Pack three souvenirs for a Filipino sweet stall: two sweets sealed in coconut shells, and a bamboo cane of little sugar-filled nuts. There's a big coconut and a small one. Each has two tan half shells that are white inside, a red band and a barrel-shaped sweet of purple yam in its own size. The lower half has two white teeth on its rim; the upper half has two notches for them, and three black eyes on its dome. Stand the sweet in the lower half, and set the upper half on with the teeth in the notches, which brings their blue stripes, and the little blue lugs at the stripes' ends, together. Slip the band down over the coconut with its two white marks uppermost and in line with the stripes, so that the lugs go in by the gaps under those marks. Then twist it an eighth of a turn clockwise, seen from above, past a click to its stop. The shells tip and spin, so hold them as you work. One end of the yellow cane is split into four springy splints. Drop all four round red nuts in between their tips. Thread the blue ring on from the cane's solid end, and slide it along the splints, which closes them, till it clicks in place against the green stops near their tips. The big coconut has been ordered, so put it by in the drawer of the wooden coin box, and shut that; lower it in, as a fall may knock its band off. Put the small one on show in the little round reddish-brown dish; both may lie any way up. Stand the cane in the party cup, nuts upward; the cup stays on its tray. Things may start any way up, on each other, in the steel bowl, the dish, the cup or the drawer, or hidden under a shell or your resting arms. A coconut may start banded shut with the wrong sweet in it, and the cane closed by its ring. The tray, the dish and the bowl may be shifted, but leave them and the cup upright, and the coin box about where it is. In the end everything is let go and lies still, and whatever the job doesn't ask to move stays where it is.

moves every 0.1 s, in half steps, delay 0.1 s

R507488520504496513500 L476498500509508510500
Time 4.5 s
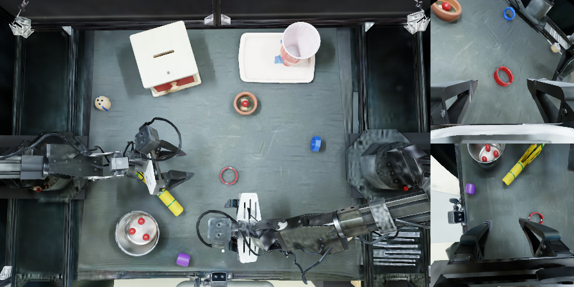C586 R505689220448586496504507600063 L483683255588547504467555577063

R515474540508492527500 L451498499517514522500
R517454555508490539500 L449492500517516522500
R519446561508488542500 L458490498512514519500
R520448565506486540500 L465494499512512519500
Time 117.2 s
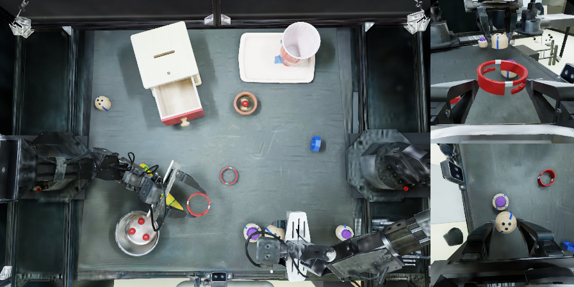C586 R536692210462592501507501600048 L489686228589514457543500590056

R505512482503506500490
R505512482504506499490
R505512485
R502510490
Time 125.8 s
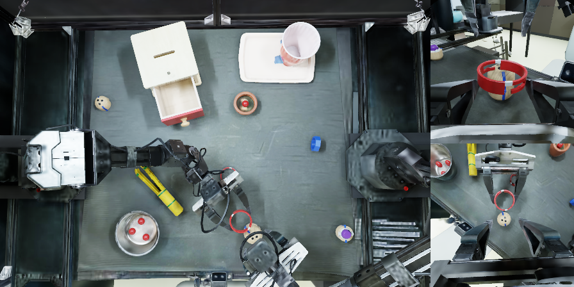C586 R524683208466586538575500567062 L516693216561514422579500562056

hold
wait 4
L517500477
L537502454500498500490
L544508432
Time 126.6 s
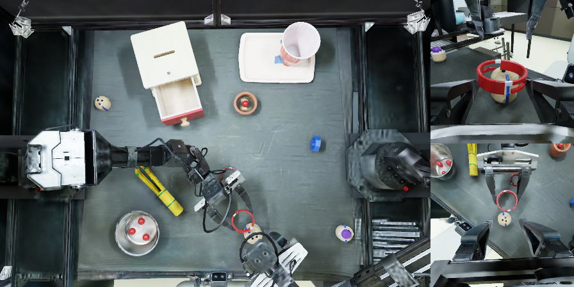C586 R524683208466586538575500567062 L520692215563513423577500563056

L541514420
R499502501501508501500 L526512445
R500508503501514501500 L510510472
R501516504501526501500 L503516492
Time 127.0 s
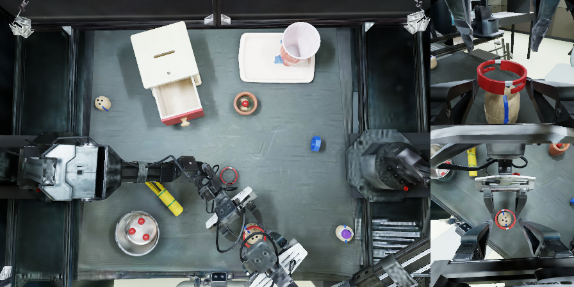C586 R524684208467585540578500563062 L525693205562513423578500563056

R503520503500536500500 L500526497
R503522503501542499500 L499532496
R501524504501544499500 L499532496
R501526504501534499500 L499534496
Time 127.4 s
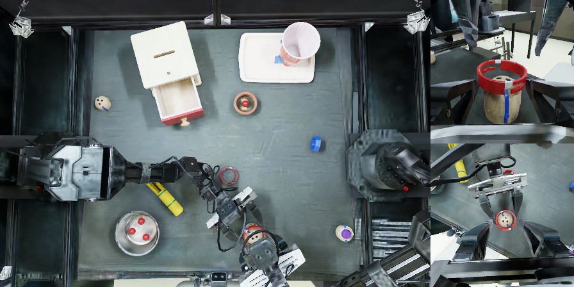C586 R524687208476585548590501543062 L525697205562514423578501563056

R501526504501524499500 L499534496
R500528508501512499500 L499534496
R500528506 L499534496
R500530506 L497534497
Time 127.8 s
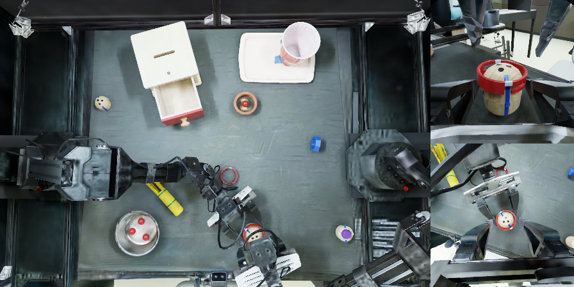C586 R524692207481585550594501534062 L525702205562514423578501563056

R502532509 L497534497
R504534510 L497524497
R504530510 L499512496
R505526512 L499506496
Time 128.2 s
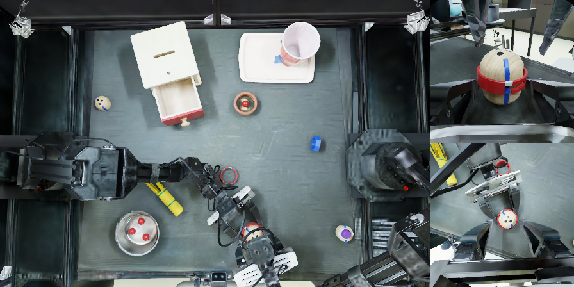C586 R524696207480585549594502534062 L525706205562514423578501563056

R505524512 L499506496
R505522512 L497506497
R505522512 L497506497
R507520510 L497502497
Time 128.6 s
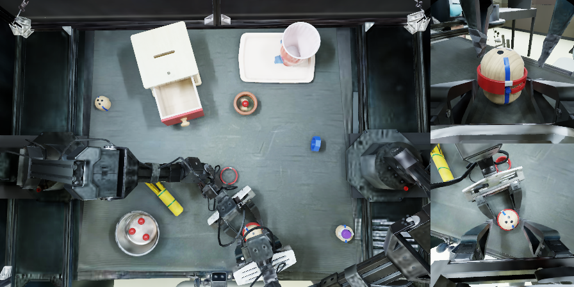C586 R524700207480585549594502534062 L525706205562514423578501563056

R508514512 L497502497
R506510513 L497502494
R507506510
R507506510
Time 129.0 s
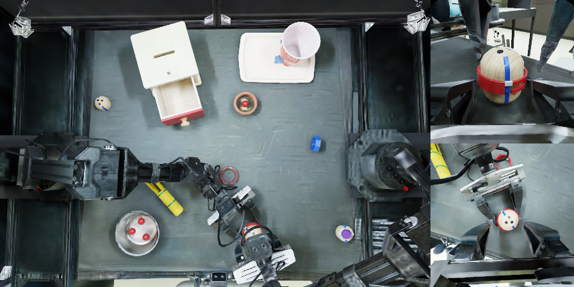C586 R524701207481585549594502534062 L525707205562514423578500563056

R507506510
R507504510
R504504510
R503502506
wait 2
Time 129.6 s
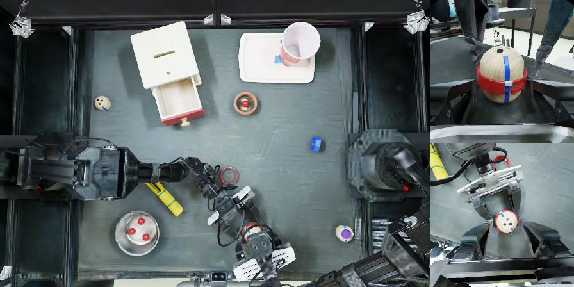C586 R524701208482585550594500534062 L525707205562514423578500563056

hold
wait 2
R501500501 L500500500500498500514
R504500504 L500498500500498500507
R504500504 L499502501500498500506
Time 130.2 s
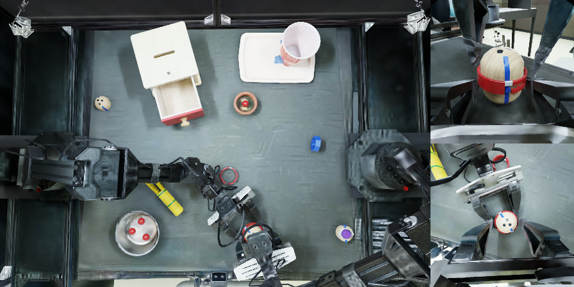C586 R525702209482584551594500534062 L525706205563513423578500563061

R499496501
R499494501 L498498507
R499494499 L497494511500500503500
R497494497 L497494508
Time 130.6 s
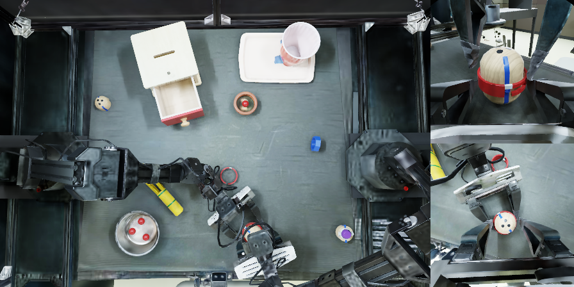C586 R525702209482584551594500534062 L525707205562514423578500563061

R497494500 L498494507
R499496499 L504488510
L504490510
L502490509
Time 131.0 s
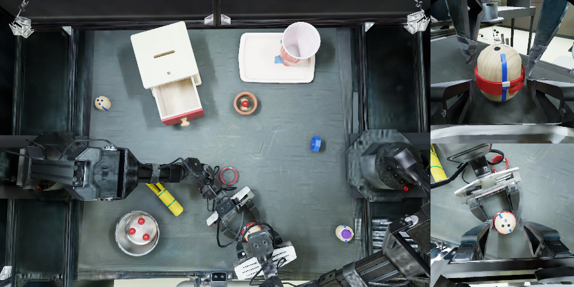C586 R525702209482584550594500534062 L525707205562514423578501563062

L504488510
L502490509
L503490506
L501494501
L500496497
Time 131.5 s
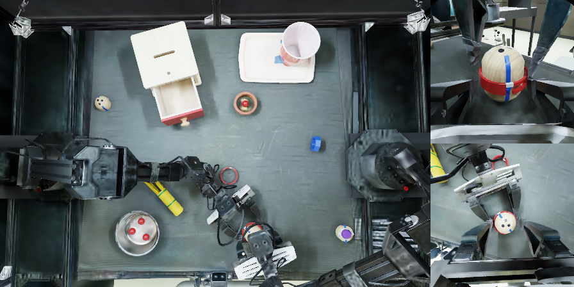C586 R525702209482584550594500534062 L525706206562514423578501563062

hold
hold
hold
R499498499500500500460 L499500499500500500460
R497498497500500500460 L499496499500500500460
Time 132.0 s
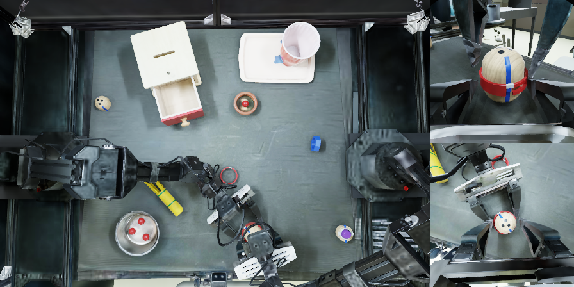C586 R525702209481584550594500534050 L525706206563514423577501563057

R499498496500500500460 L499498496501500499460
R500500494500500500460 L499498496501500499460
R499502496500500500460 L497502494500500500460
R499502496499500499460
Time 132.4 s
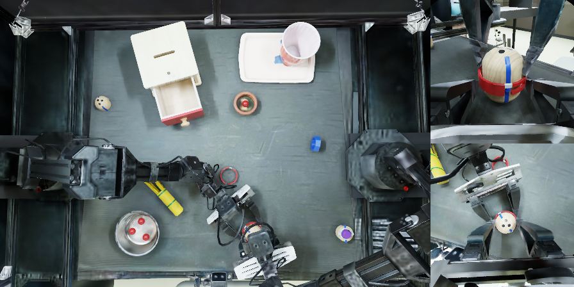C586 R525701209482584551594500533047 L525706206563514424577501564057

R499504496499506499490 L500504497
R500508497500512500490 L499508499
R500510500501506499490 L500510503
R500510500501498499490 L500510503
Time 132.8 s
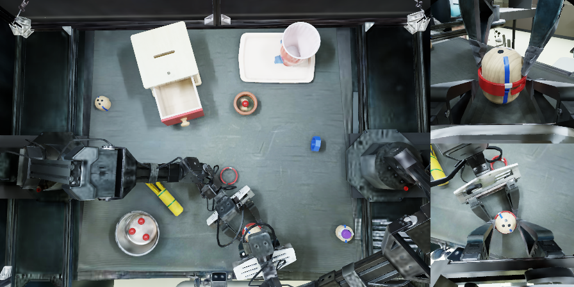C586 R525701208483585551595501530047 L525706205563514423577500563057

R500510500501486499490 L500510503
R501510501501480499490 L499512501
R503508500501472499490 L501508501
R501508501503466497490 L501508501
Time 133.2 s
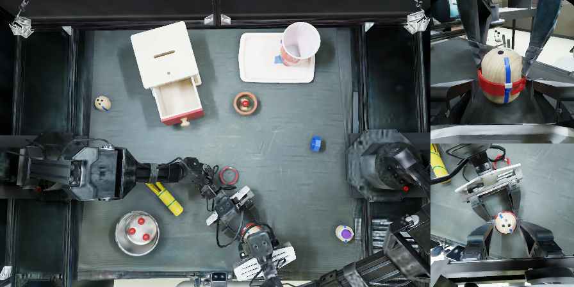C586 R524701208479585549592501538047 L524706205563514423578500563057

R501508501504460499490 L503508503
R501506501503456500490 L503504503
R501506501503454500490 L501506501
R501506501501452499490 L501506501
